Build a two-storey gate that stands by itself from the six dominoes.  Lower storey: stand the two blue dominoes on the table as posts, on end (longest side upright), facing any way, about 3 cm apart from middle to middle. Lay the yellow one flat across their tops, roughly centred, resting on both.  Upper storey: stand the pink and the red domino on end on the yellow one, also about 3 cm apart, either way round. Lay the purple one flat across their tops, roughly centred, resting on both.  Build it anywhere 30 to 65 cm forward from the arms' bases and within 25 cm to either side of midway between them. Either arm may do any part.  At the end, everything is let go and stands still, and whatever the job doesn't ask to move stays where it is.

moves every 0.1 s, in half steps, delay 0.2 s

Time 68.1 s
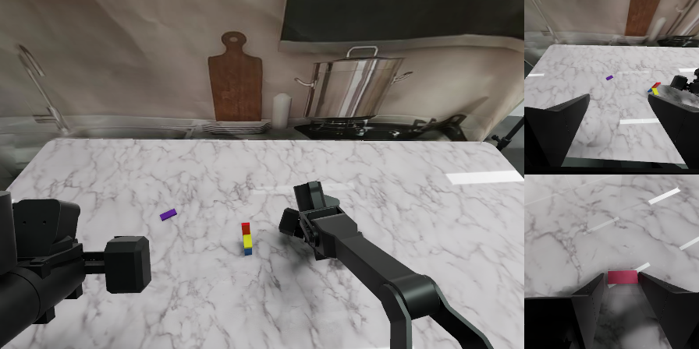C547 R538654340522582553592501461056 L442589298499565576600499502085

R501504498
R501504498
hold
R501486498
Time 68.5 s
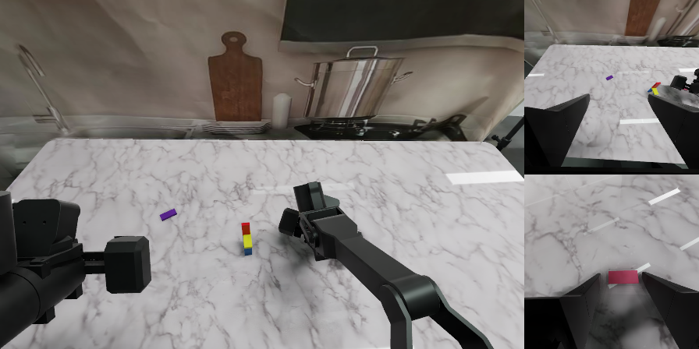C547 R538654340522582553592501461060 L442589298499565576600499502085

R501468498
R503464499496512507500
R504468498493524512500
R507470497491532515500
R507474497491534515500
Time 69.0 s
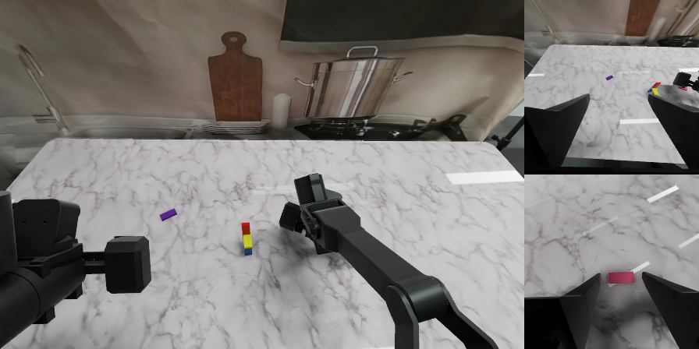C547 R539649340523583551590502456060 L442589298499565576600499502085

R507474497492534514500
R508474495492534514500
R509474496491534511500
R511472497492534509500
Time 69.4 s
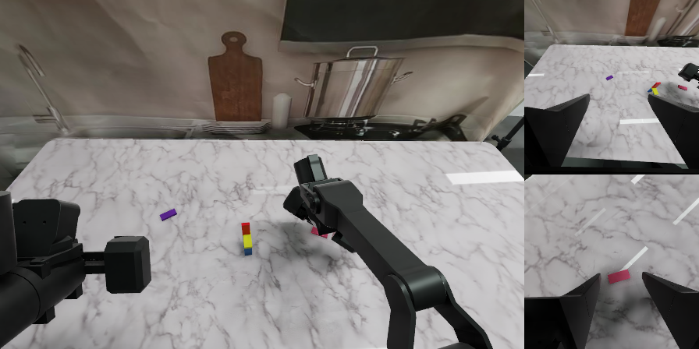C547 R540643340525588540576507436060 L442589298499565576600499502085

R504484498494520506500
R500494500499506502500
R500504500
R500504500
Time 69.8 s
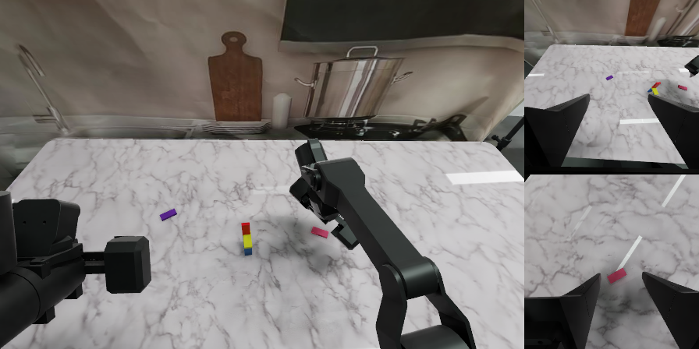C547 R541638339528591531562508422060 L442589298499565576600499502085

hold
hold
hold
hold
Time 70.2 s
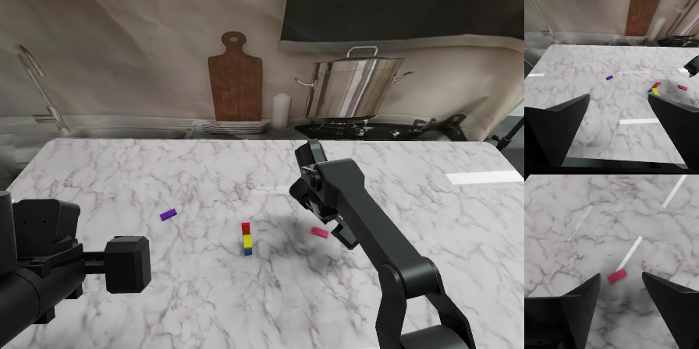C547 R541639340528591531563508423060 L442589298499565576600499502085

R500504500501504503500
R501512498500510512500
R500518500498518522500
R500526500498528534500
R498528499497538540500
R497530498496544546500
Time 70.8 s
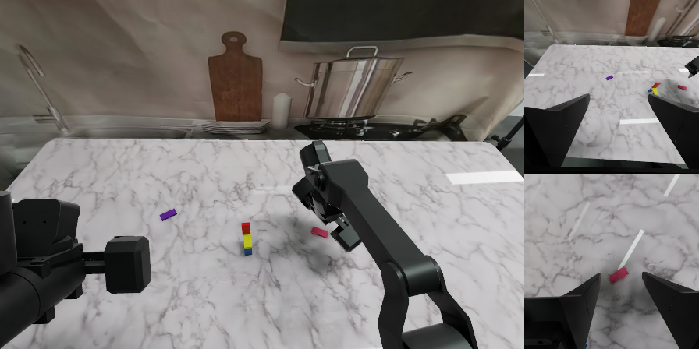C547 R541641339521593529555513417060 L442589298499565576600499502085

R496530500492550551500
R494526499490552555500
R493520500489552554500
R496516500486552550500
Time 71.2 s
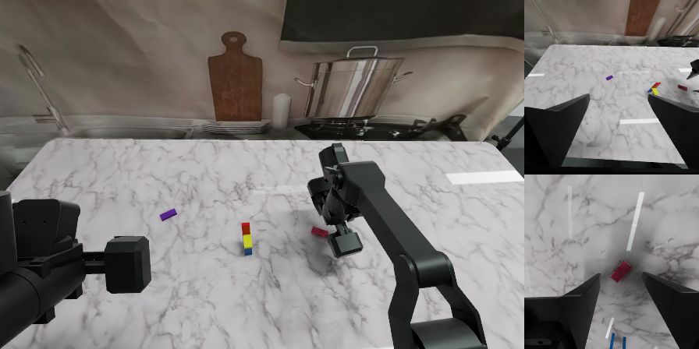C547 R540647339499598522519522404060 L442589298499565576600499502085

R496512500484548546500
R497508501483544544500
R496502502486536536500
R497502501488526528500
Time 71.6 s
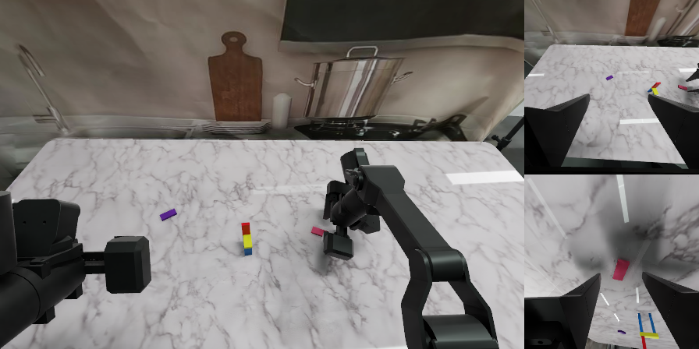C547 R539650339474595518477511403060 L442589298499565576600499502085

R500500500492516516500
R500498500499506506500
hold
hold
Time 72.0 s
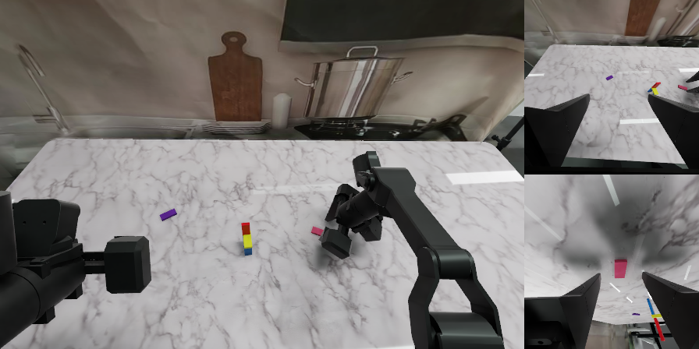C547 R539650340461591517460500408060 L442589298499565576600499502085

hold
hold
R497504501500500500495
R497506501500500500495
R499508502500498500495
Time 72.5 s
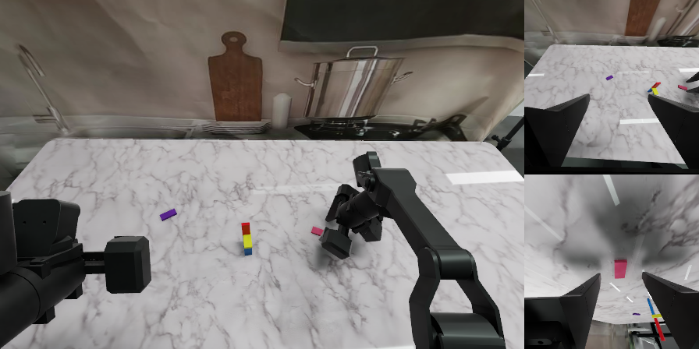C547 R539650340461591517460500408058 L442589298499565576600499502085

R499510502500500500495
R498508503500500500495
R500510500500500500495
R502506501500500500495
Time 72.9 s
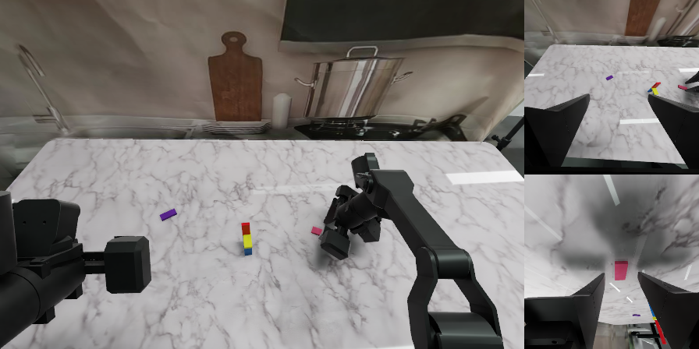C547 R539651340462591517460500408048 L442589298499565576600499502085

R500510500499500502495
R499508502500500500495
R499510497500500500495
R499508497
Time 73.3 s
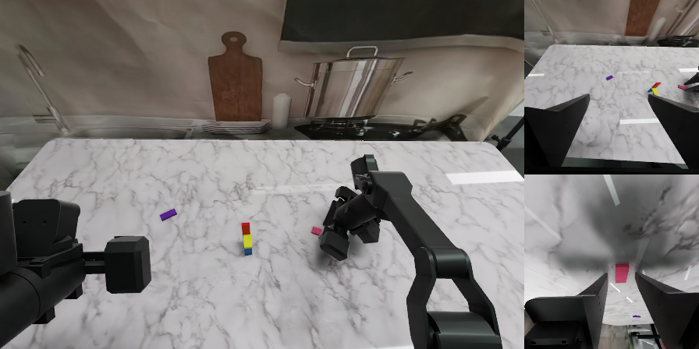C547 R539653340461591517460500408037 L442589298499565576600499502085

R500508500
R500500500
R500500500
hold
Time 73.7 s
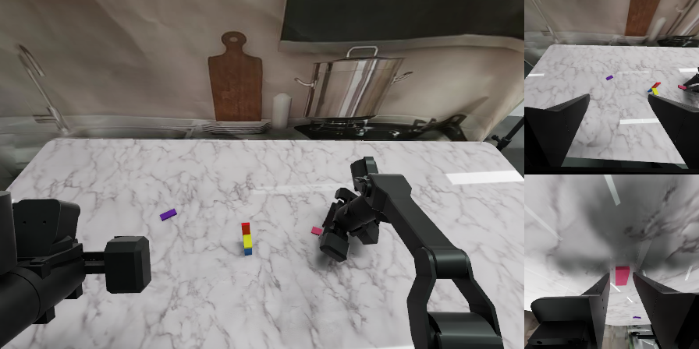C547 R539654340461591517460501408033 L442589298499565576600499502085

hold
R500502500500500500495
R500502500500500500495
R500502500500500500495
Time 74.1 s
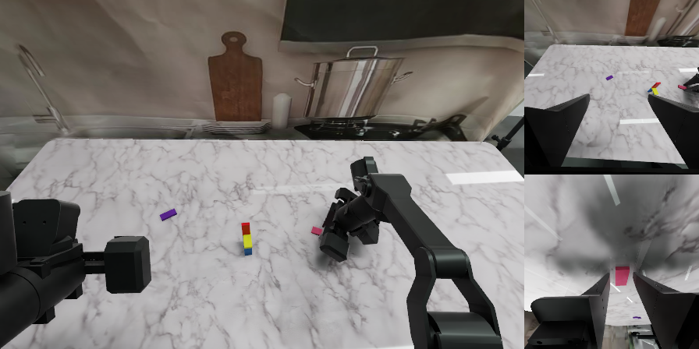C547 R539654340461591517460500408032 L442589298499565576600499502085

R500502500500500500495
R503502499500500500495
R503500499500500500495
R498502499500500500495
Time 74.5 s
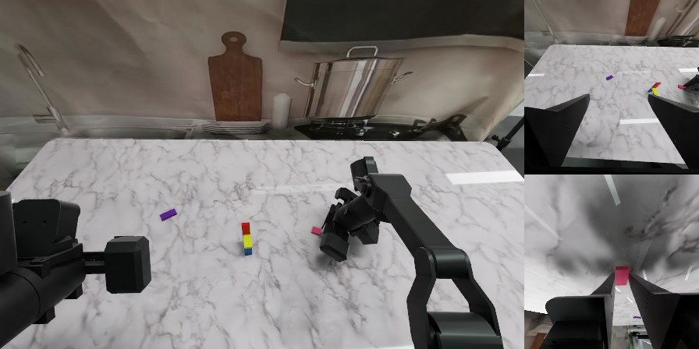C547 R539654340461591518460501408020 L442589298499565576600499502085

R498500499500500500495
R501502498498500499495
R500500500500500500495
R500500500500500500495
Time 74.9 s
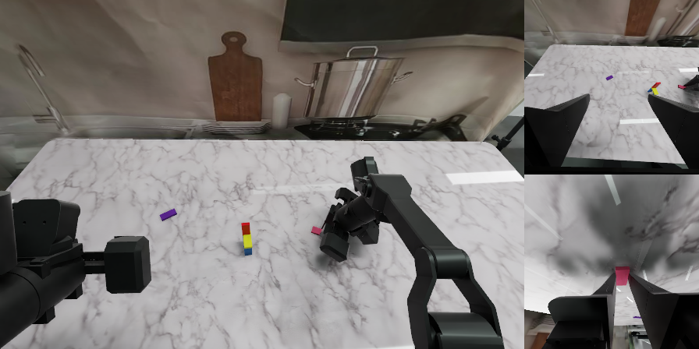C547 R539654340461591518460501408016 L442589298499565576600499502085

R501502498500500500508
hold
R499482497
R500462500
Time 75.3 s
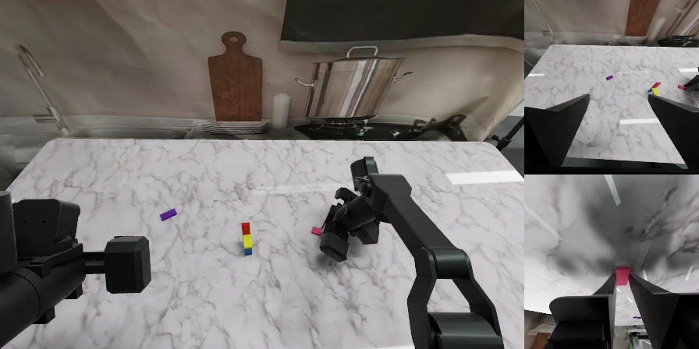C547 R539654340462591518460501408016 L442589298499565576600499502085

R493456496513492498500
R486462492525482497500
R479472488532476493500
R478472487532474493500
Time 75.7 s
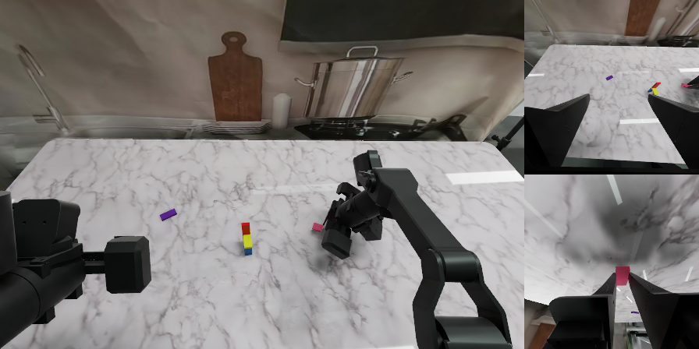C547 R538647339462590521463506407016 L442589298499565576600499502085

R477468484532476493500
R476470481531476491500
R474470482533476492500
R472470481533474492500
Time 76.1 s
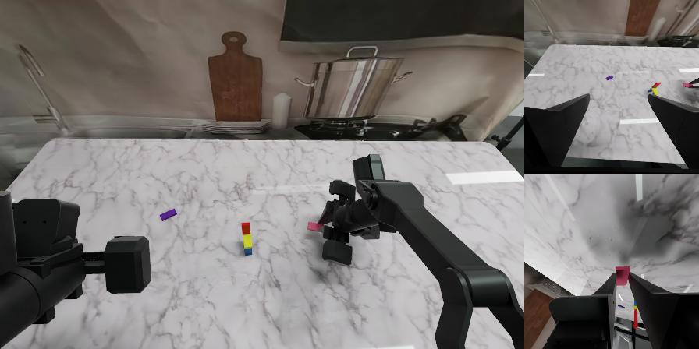C547 R534642336461586534480528406016 L442589298499565576600499502085

R472470481531474491500
R470468480531476491500
R468468479534476490500
R469470477534476490500
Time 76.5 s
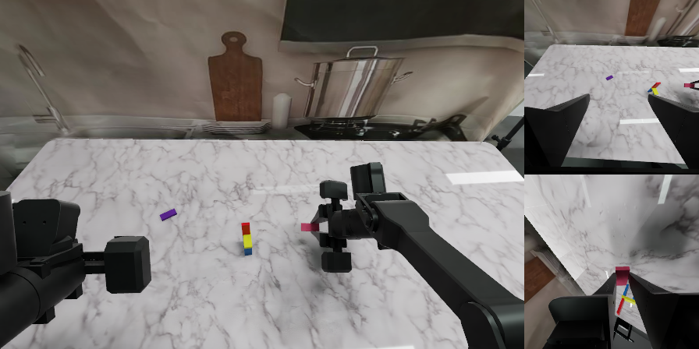C547 R528636333459579545499549413016 L442589298499565576600499502085

R469470477534476490500
R468468476534478490500
R468468476534478490500
R465468477532476489500
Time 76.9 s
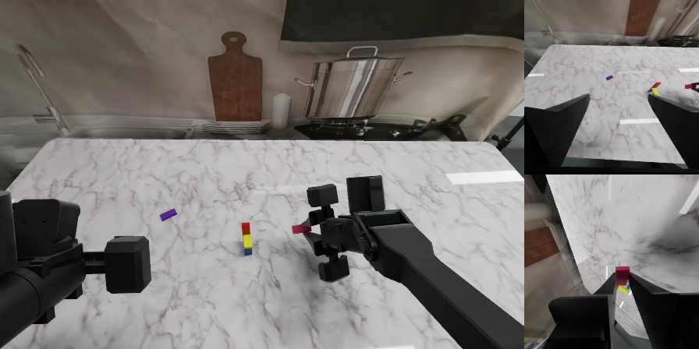C547 R522630328455570555516567428016 L442589298499565576600499502085

R466470475532478489500
R467470473534478490500
R479482485522486495500
R493494496507496497500
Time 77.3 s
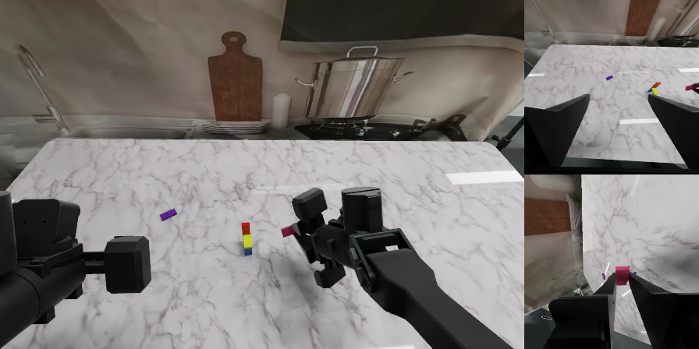C547 R516624324450560563531580449016 L442589298499565576600499502085

hold
hold
hold
hold
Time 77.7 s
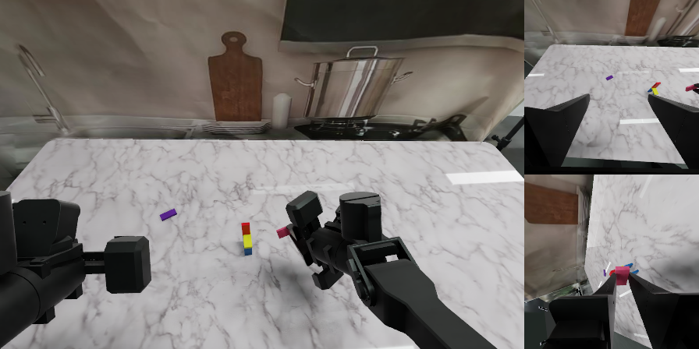C547 R514622322449557564535582455016 L442589298499565576600499502085

R497500501504498498500
R492506505509496489500
R484516507513494478500
R476522513523490465500
R470524515528486456500
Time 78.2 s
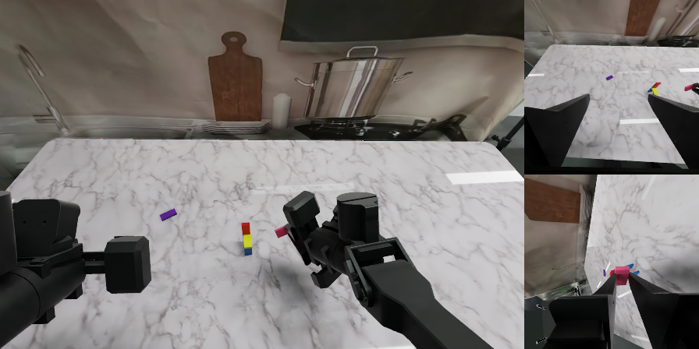C547 R513623323450557566540582459016 L442589298499565576600499502085

R466526514534486448500
R462526512536486444500
R460522509536486440500
R460522504535486437500
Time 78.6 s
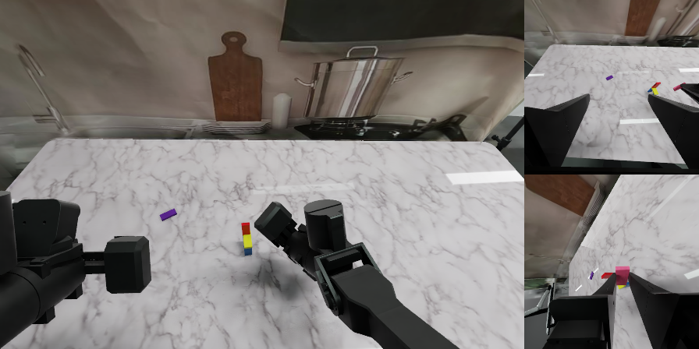C547 R506628326461557573568571481016 L442589298499565576600499502085

R459520499534486436500
R463518496532488440500
R463512492527490447500
R468510488523492453500
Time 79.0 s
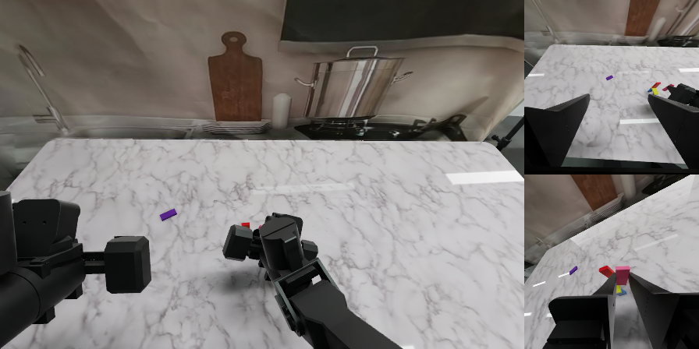C547 R498632327475551582593538505016 L442589298499565576600499502085

R477508488518496459500
R481506489514496469500
R490504494509498482500
R498502496502500492500
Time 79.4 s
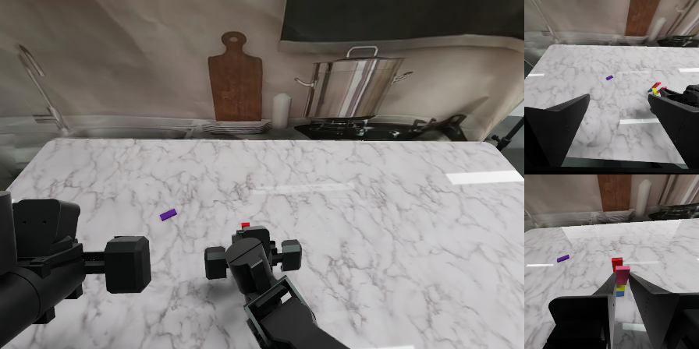C547 R493634325485545588599505515016 L442589298499565576600499502085

hold
hold
hold
hold
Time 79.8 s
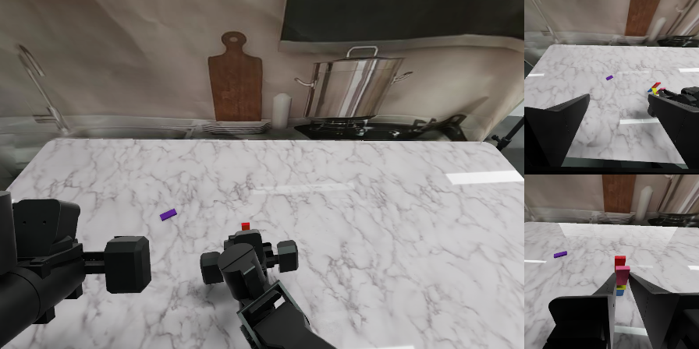C547 R492634324487543589599499515016 L442589298499565576600499502085

hold
R501504503
R501506503
R501508505
R498506503499500502500
R499508502
R498508499
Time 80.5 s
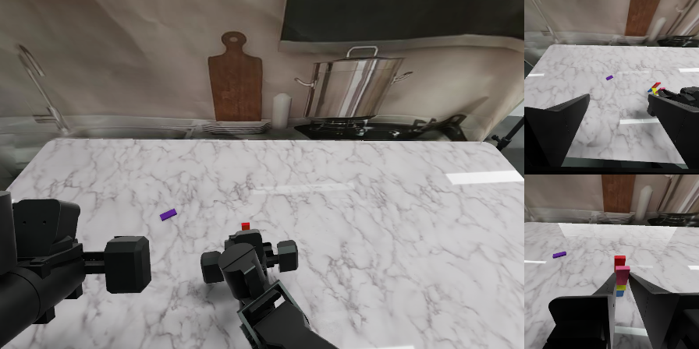C547 R492635325487543589599499515016 L442589298499565576600499502085

R501508498
R500506500
R500506500
R500506500
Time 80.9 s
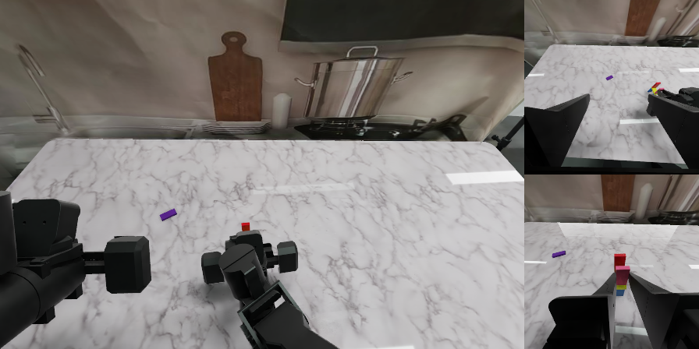C547 R492636325487543589599500515016 L442589298499565576600499502085

R498506499
R500506500
R500506500
R500506500
